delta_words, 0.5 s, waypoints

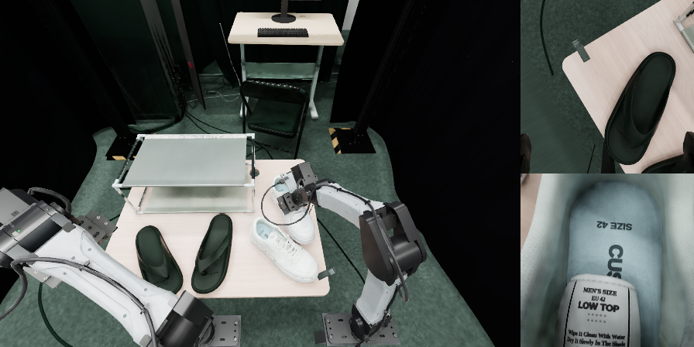R 113 747 464, -26 88 40, 86 2 51, 86. L -407 505 186, -40 89 23, 49 0 87, 98. Camera 816, 0 78 63, 100 0 0

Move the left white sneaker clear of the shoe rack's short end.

R left 9 up 6 away 6 tipaway 6 ccw 5 tipleft 3 close 41 L right 0
